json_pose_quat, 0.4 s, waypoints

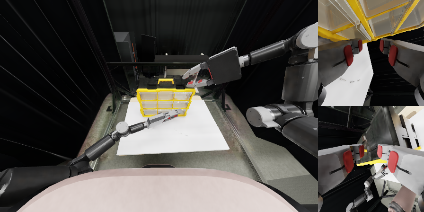R 591 -185 347, 39 69 -61, -31 -53 -79, 47. L 505 -160 109, 44 -89 -12, -24 -24 94, 63. Base. Camera 78 -1 678, 66 -1 -75, -1 -100 0
{"right": {"position": [0.591, -0.185, 0.347], "rotation": [0.426, -0.867, 0.234, -0.111], "gripper": 0.047}, "left": {"position": [0.505, -0.160, 0.109], "rotation": [0.613, 0.745, 0.048, 0.258], "gripper": 0.063}, "base": [0.000, 0.000, 0.000]}

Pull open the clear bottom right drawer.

{"right": {"position": [0.591, -0.186, 0.347], "rotation": [0.428, -0.866, 0.233, -0.112]}, "left": {"position": [0.507, -0.163, 0.107], "rotation": [0.614, 0.745, 0.047, 0.257], "gripper": 0.062}}
